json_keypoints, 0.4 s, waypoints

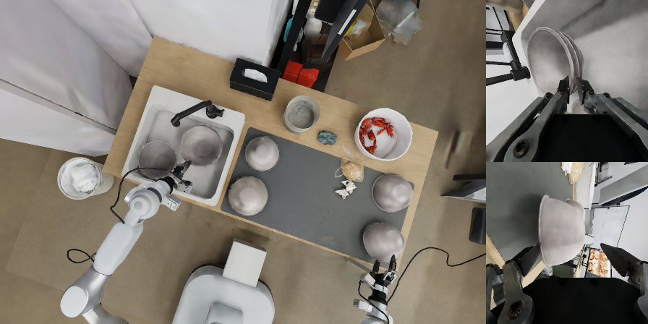R 548 -512 108, 92 -13 -36, 36 -5 93, 101. L 672 371 130, 60 -17 -78, -75 22 -62, 16. Camera 649 139 1324, 8 2 -100, 29 -96 1
{"right": {"points": [437.4, -496.9, 150.8, 526.7, -509.2, 51.0, 570.0, -514.7, 164.3]}, "left": {"points": [600.5, 392.0, 223.8, 658.6, 375.2, 118.6, 685.8, 367.3, 141.1]}}

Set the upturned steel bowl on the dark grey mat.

{"right": {"points": [450.1, -497.6, 134.4, 517.6, -506.4, 18.5, 582.7, -514.7, 120.4]}, "left": {"points": [600.5, 392.8, 222.0, 658.0, 376.1, 116.4, 685.7, 368.0, 139.2]}}
